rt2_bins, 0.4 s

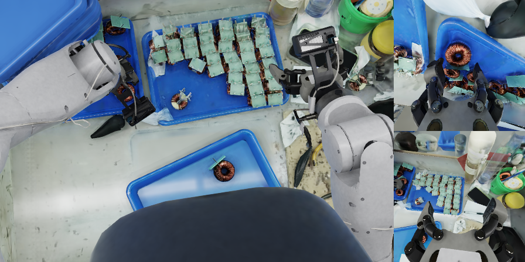R 461 -234 221, 82 13 -56, 17 -99 1, 121. L 511 161 30, 19 -6 -98, -46 88 -14, 63. Camera 187 4 1034, 18 -2 -98, -11 -99 0

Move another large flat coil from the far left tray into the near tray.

0 128 128 128 128 128 128 0 128 128 128 128 128 128 228
